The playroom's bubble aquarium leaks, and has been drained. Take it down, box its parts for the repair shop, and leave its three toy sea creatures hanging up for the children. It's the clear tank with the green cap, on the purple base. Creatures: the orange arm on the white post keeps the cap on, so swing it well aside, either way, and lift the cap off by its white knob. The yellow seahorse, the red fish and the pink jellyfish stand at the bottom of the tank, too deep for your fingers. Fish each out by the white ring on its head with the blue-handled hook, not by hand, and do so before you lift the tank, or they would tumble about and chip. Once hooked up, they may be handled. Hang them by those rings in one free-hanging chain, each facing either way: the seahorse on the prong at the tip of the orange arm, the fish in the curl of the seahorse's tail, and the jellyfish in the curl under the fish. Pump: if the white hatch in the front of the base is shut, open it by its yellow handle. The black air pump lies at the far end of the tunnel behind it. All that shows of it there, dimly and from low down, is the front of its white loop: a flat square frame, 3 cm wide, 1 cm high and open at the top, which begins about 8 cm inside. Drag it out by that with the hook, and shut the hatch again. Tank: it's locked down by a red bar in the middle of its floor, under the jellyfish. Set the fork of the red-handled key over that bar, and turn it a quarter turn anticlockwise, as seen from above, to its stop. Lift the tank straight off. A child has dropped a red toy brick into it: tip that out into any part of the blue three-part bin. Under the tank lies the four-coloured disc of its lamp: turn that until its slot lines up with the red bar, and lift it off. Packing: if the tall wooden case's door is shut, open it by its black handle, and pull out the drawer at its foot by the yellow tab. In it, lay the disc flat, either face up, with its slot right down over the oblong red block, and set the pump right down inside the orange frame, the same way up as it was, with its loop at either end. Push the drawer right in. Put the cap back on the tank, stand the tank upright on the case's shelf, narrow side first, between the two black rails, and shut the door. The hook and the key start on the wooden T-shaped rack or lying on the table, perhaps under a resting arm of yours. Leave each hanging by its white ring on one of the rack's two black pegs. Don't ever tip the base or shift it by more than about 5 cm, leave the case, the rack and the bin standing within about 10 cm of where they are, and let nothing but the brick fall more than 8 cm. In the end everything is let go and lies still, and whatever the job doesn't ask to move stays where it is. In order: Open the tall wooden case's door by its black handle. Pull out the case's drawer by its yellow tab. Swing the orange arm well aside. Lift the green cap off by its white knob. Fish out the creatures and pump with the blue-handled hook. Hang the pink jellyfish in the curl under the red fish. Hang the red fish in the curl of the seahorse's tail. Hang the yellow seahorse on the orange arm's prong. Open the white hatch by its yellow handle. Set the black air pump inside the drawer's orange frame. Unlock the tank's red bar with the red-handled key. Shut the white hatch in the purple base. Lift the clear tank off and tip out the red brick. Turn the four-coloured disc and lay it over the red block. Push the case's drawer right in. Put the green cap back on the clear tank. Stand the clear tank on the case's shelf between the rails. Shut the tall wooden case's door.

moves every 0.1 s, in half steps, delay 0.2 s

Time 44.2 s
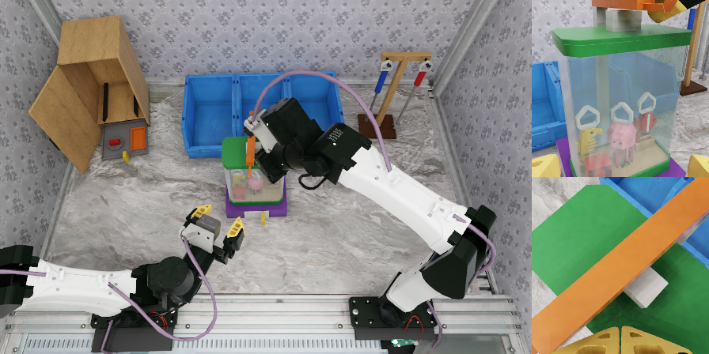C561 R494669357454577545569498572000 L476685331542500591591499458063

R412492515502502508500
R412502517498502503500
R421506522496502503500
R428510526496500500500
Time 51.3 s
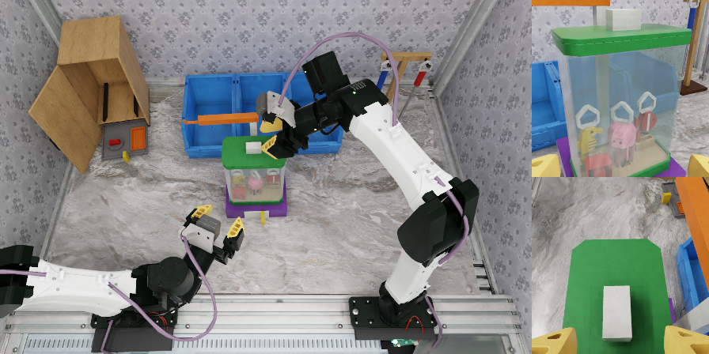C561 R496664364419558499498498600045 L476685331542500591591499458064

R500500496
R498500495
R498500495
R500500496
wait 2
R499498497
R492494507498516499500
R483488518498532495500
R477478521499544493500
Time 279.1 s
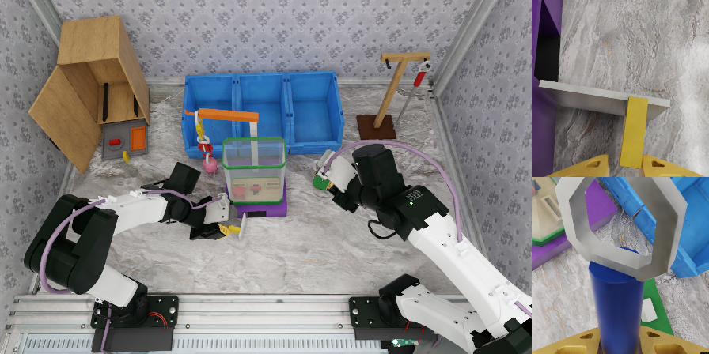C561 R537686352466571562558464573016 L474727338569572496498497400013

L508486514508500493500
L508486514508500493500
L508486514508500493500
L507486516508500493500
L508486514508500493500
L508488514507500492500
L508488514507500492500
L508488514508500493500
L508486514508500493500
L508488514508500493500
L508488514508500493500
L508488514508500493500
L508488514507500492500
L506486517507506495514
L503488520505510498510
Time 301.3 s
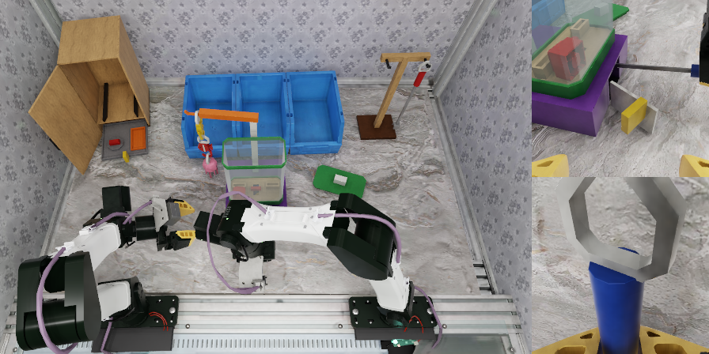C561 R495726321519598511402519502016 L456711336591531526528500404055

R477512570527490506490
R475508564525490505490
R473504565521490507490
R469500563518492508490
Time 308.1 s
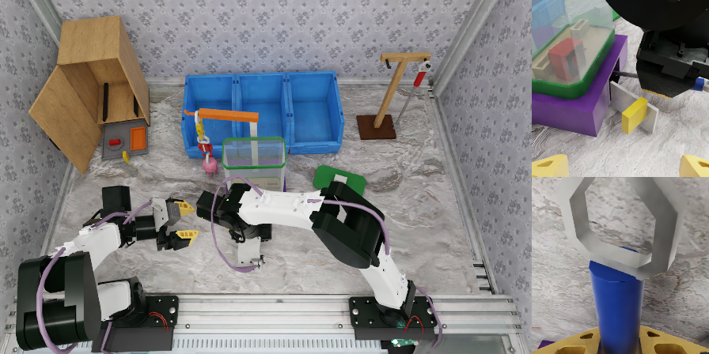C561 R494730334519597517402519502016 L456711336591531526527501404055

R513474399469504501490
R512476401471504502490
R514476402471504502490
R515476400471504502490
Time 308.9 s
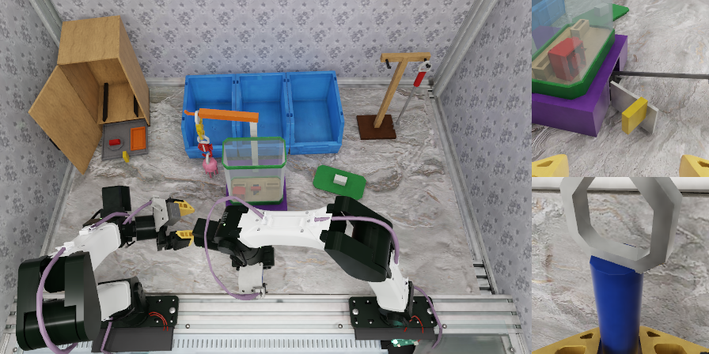C561 R495726313520598502402520498016 L456711336591531526527501404055

R513464411470506504490
R515466417475506504490
R516470431477504503490
R517472441482504504490
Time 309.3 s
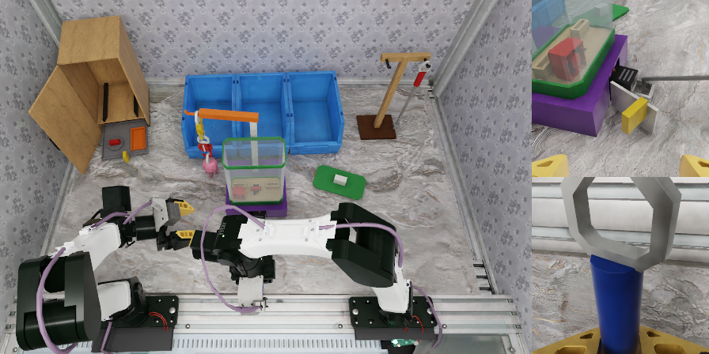C561 R496724303519598492402519497016 L456711336591531526527501404055

R517474450485502503490
R518476452487502502490
R515478458489502503490
R507480472491502504490
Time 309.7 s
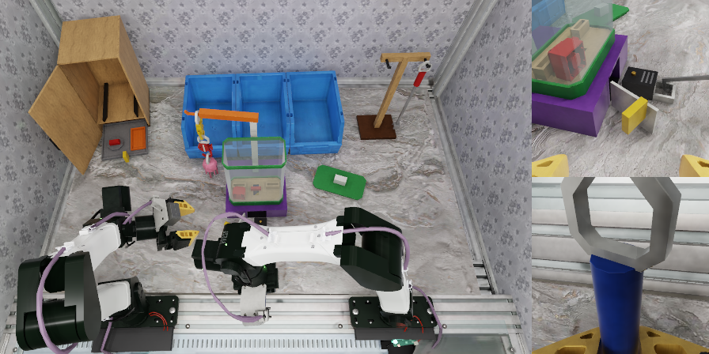C561 R497722297519597488402519496016 L456711336591531526527501404055

R501480482493502508490
R494480490495502509490
R490482494497502510490
R490482494497502510490
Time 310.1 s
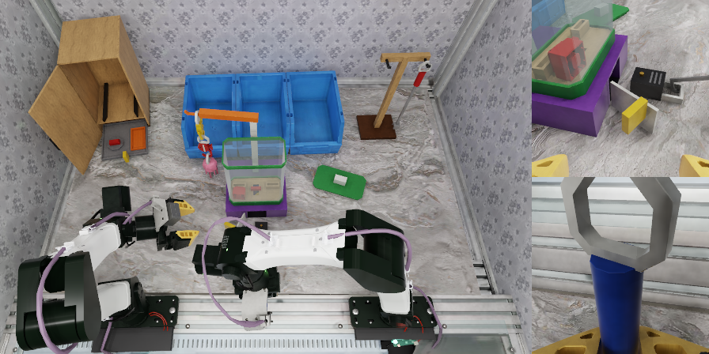C561 R498722295520597487402519495016 L456711336591531526527501404055

R490482494497502510490
R490482494497502510490
R490482494497502510490
R490482494497502510490
R490484494497502510490
R491490495498500508490
R495496497
R495502497
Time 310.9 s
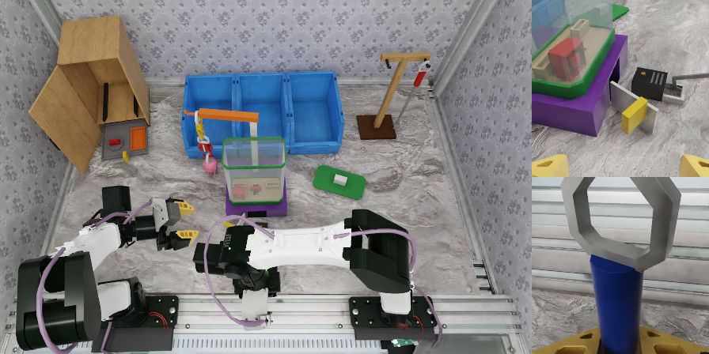C561 R497720295517598486401516495016 L456711336591531526527501404055

R496502500
R496502500
R496502500
R496502500
R496502500
R496502500
R496502500
R496502500
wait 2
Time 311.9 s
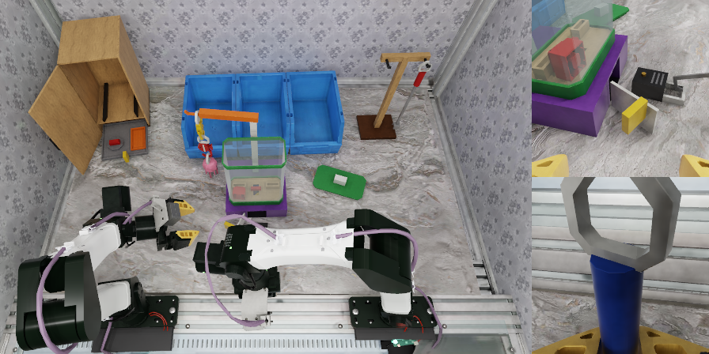C561 R497719294515598486401515495016 L456711336591531526527501404055

hold
hold
hold
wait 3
R504502497
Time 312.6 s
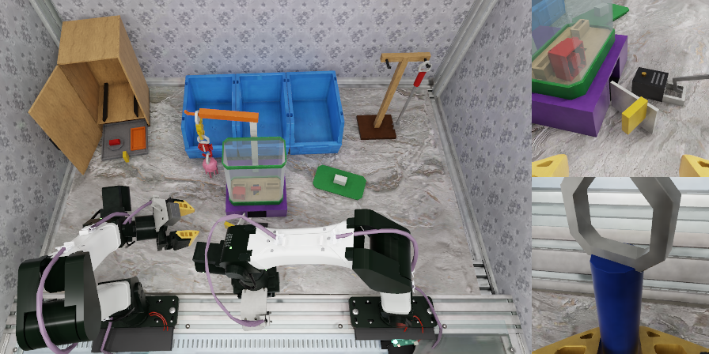C561 R496719294514598486401514496016 L456711336591531526527501404055

R504502500
R514482503499500493490
R526464508498500487490
R518440505498502492490 L498508503487494502500
R507420504499502497490 L494514506473488503500
R500414509495512509490 L496500507470476513500
R500414512493522517490 L501484507469468522500
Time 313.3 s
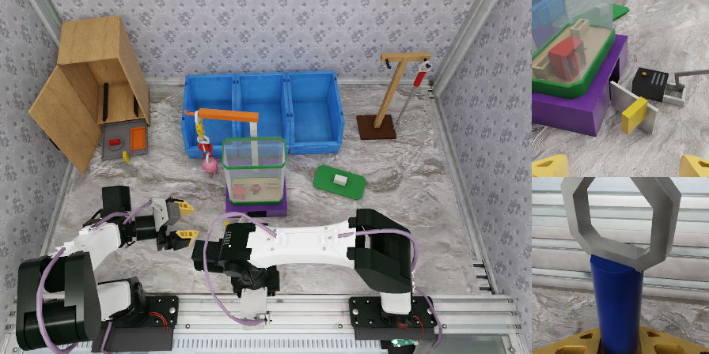C561 R496714294514598485401514496016 L456711336591532526529497404055

R515442522492530518490 L504454509478462527500
R523468529492536518490 L507442508478458527500
R525494525492532514490 L499454513476458523500
R517502528494530515490 L497452517479456520500
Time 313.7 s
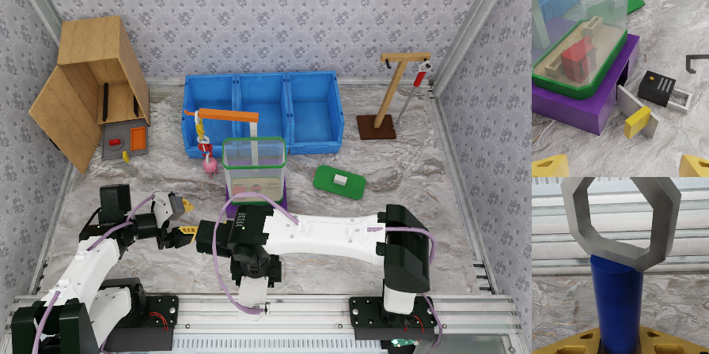C561 R495704297502598482400502504016 L457705336585540534538496408055

R505498528494530519490 L496452519481456521500
R502492529495528520490 L496448519487458520500
R504486534495532525490 L499436522491454520500
R507484536494534527490 L499432522494450519500
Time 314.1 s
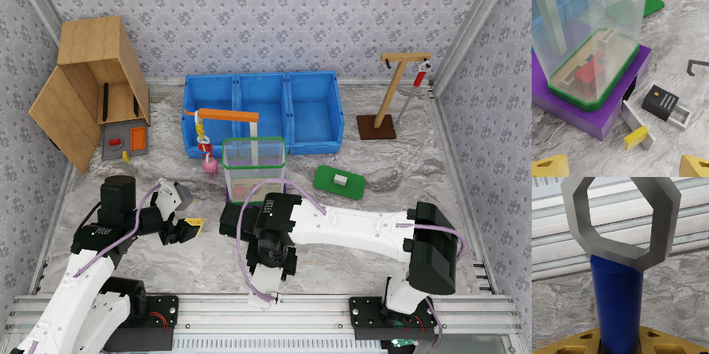C561 R500704301492597479402496519016 L460694336576550542550495414055

R503488531495528520490 L496448523496456516500
R504486534496530523490 L495452529498450515500
R503486536494534527490 L498456531497444514500
R512486544494540531490 L516452529499442511500
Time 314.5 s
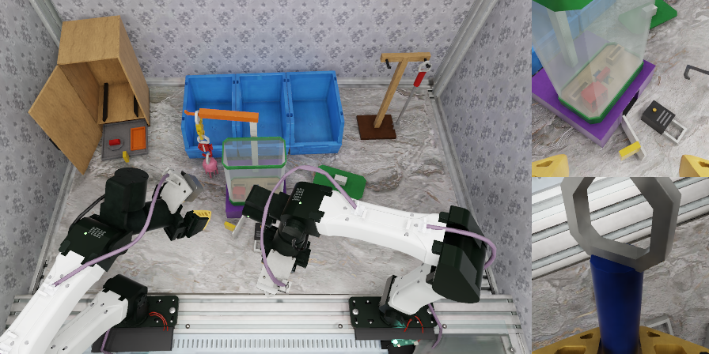C561 R504701305478595479407487534016 L464683336567556549561497420055

R512478548495542534490 L518452533502436505500
R508476548494540536490 L523474533504430500500
R507476550494538536490 L532490529507428492500
R504480546494534531490 L531516527507430488500
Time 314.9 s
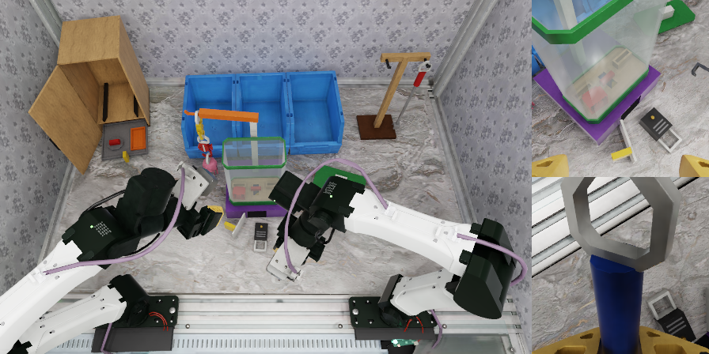C561 R509700311463591482418477552016 L470678335555562555572498430055

R503480543495530529490 L529528530509434484500
R503480540496526528490 L531536531513438480500
R497484530497518521490 L520522530515450481500
R498484533497516521490 L522530522514454483500
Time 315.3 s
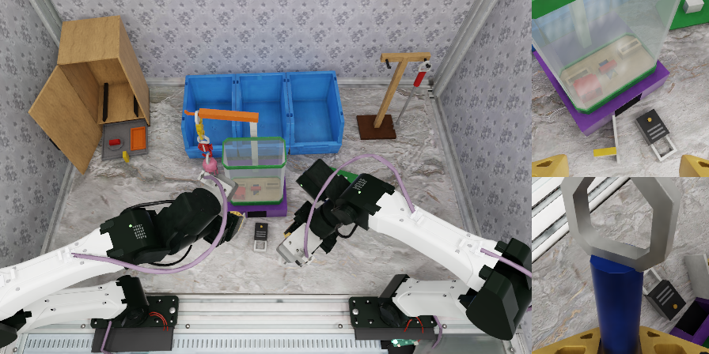C561 R513697317449585488432469567016 L478685333540567562585498447055

R500484537497518521490 L524534518513456482500
R507484545498522524490 L532556509511456485500
R503484536500518521490 L522546510511462488500
R504480539499518522490 L525544509512462486500
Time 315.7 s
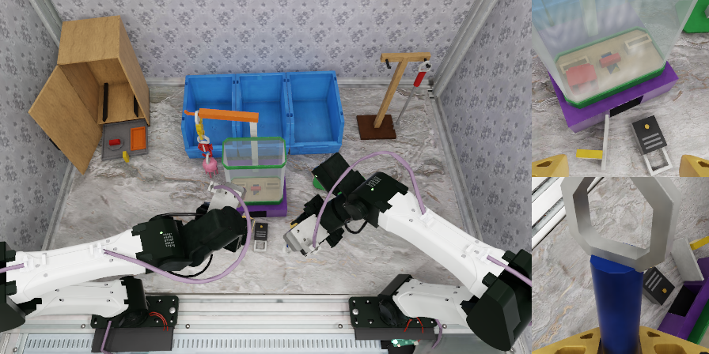C561 R516696322441580491442466574016 L482693333531567567592496461055

R507480545498520524490 L529542509513460485500
R515480554499524527490 L536556504512458486500
R518478558499526527490 L542560503514460492500
R519476561499526527490 L545550505515462490500
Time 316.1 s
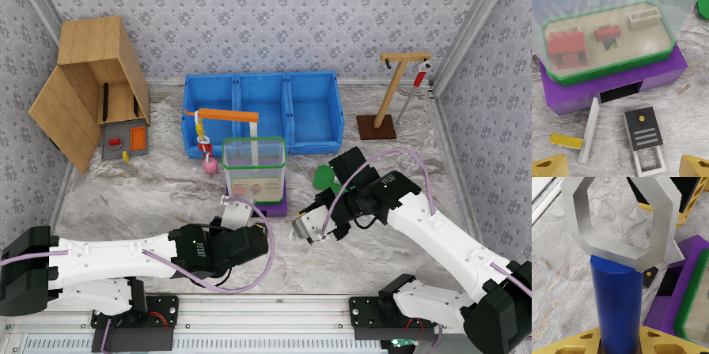C561 R519695327434575497454463581016 L486704331521570569596496474055

R517476560499524527490 L551536508518466489500
R522478567498526529490 L541526509518472492500
R529482576495528529490 L530524508519478499500
R522486567495524525490 L516514509518484501500
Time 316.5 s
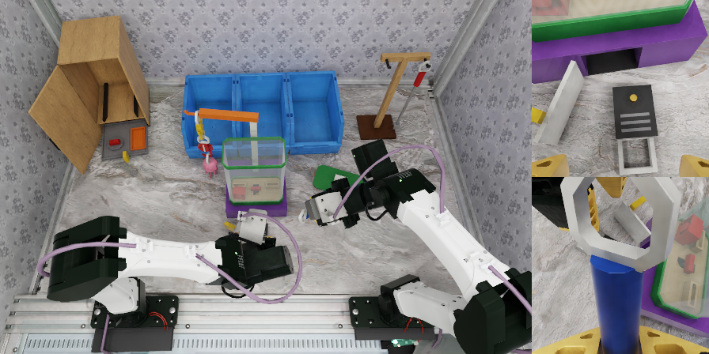C561 R524693335427568507471460587016 L492717328510572569599499488055

R523484570495522525490 L506504510518488501500
R525476574499522527490 L495496513515492502500
R529472578499524527490 L493494512515494502500
R532466587501524526490 L493494512517496503500
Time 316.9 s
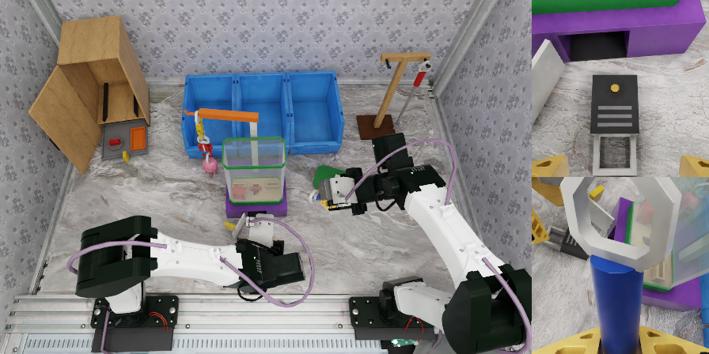C561 R530691345422560516489461592016 L496722328506572569600497494055

R532458589505524528490 L493494512516496504500
R534450595508526527490 L493494512516496504500
R539450598508526527490 L493494512516496504500
R541450599506526526490 L493494512516496504500
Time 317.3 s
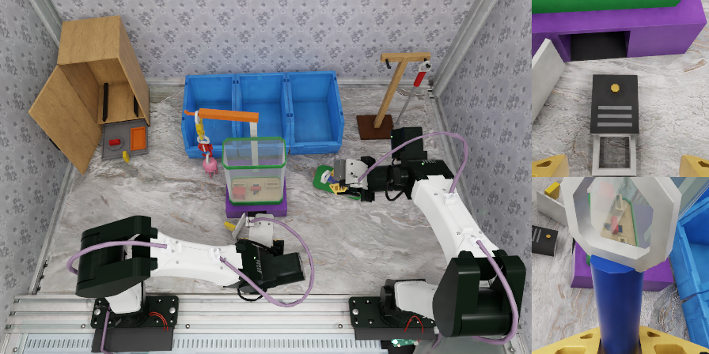C561 R537690355419553526507465593016 L496722328506572569600497494055

R539454593504526525490 L493494512516496504500
R542456592504526525490 L493494512514496503500
R546456594505528528490 L494494510512498502500
R544460589504526525490 L496492507511498501500
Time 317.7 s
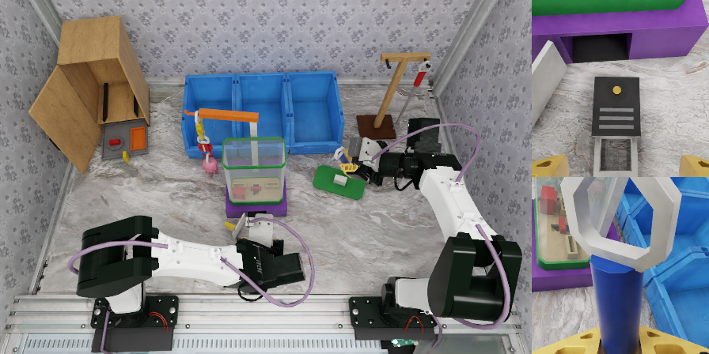C561 R543687366419545538525468591016 L496722328505571570600498495055

R547458593504526525490 L496494507509498500500
R550456595506528526490 L497494505509500500500
R547456588508524523490 L497496505508500502500
R550456590506528522490 L497496505508500502500
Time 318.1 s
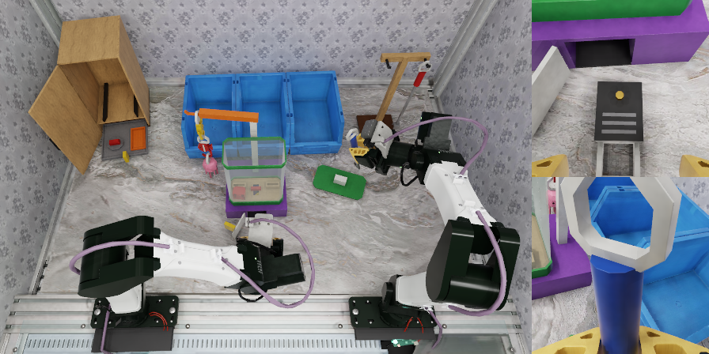C561 R550685376421538548541475587016 L495721329505570571600498496055

R553456594506530522490 L497496505506500501500
R553458589507528520490 L497496505506500501500
R560462593505532519490 L498496503506500501500
R567464597505538519490 L498496503506500501500
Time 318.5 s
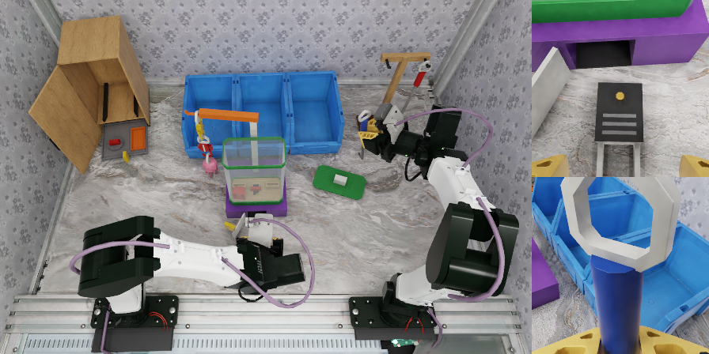C561 R556683386424531558555483582016 L495721329504570572600498496055

R564466594507538516490 L497496505506500501500
R564468591507536516490 L497496505506500501500
R559468586508532514490 L498496503506500501500
R557466582509530512490 L498496503506500501500
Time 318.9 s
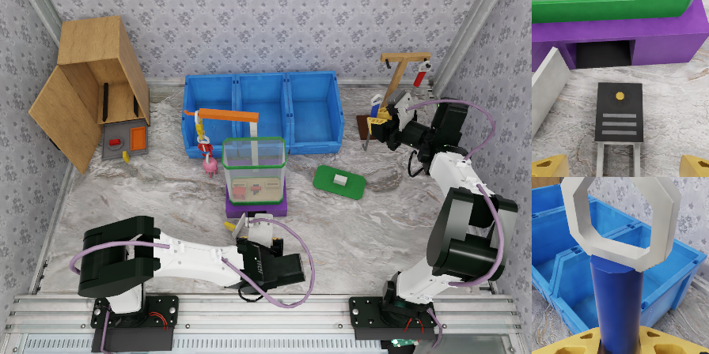C561 R563682396430526567568492573016 L495721329504570572600498496055

R550468570509526508490 L497496505506500501500
R545470562510522506490 L497496505506500501500
R542474556511520504490 L498496503506500501500
R539476554511518501490 L498496503506500501500
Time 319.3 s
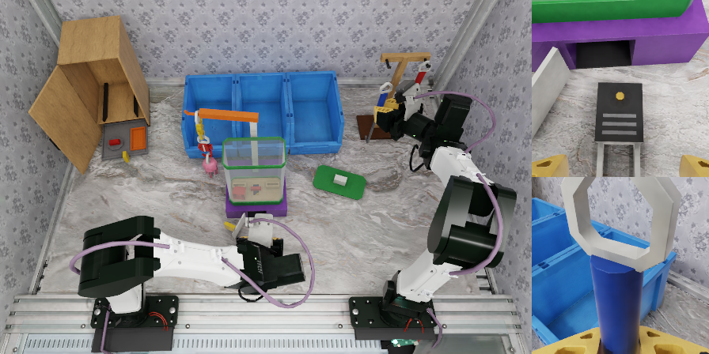C561 R568681403436523573575499566016 L495721329504570572600498496055

R535480545512516500490 L497496505506500501500
R526480535513510498490 L498496503506500501500
R519484527511508497490 L498496503506500501500
R514488524511506497490 L498496503506500501500
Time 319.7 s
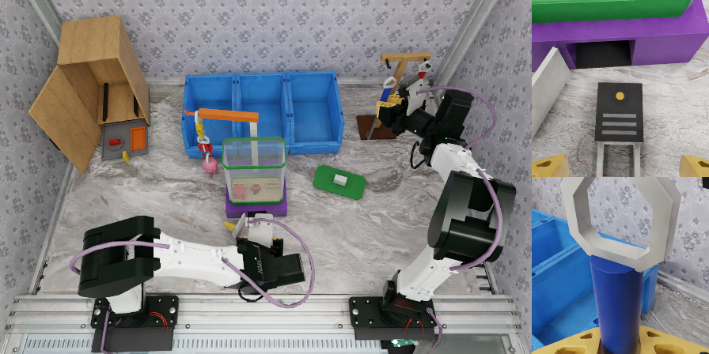C561 R570680406438522575577502563016 L495721329504570572600498496055

R510492519508504498490 L497496505506500501500
R510492519508502498490 L498496503506500501500
R510492519508504498490 L498498503506500501500
R510492519508504498490 L498498503
R510492519508504498490 L498498503
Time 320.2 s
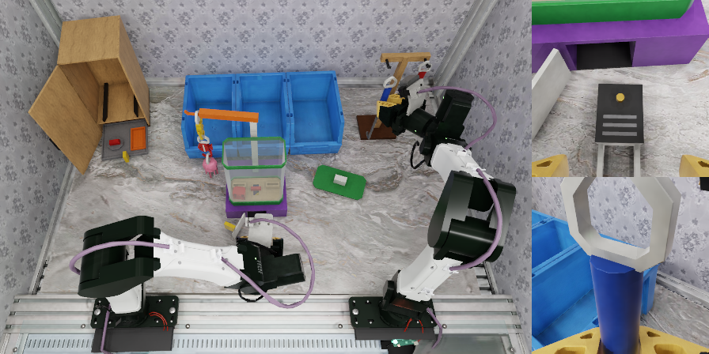C561 R570680406438522575578502563016 L495721329504569572600498496055

R510492519508504498490 L498498503
R510492519508504498490
R510492519508504498490
R509490517508502498490
R508486514508502498490
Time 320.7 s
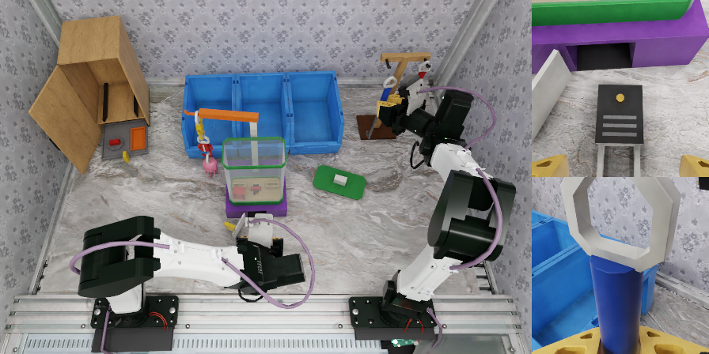C561 R570681407438522575578502563016 L495721329504569572600498496055

R506486510506502497490
R505490507
R504492505 L497504501
R504494505 L497504498
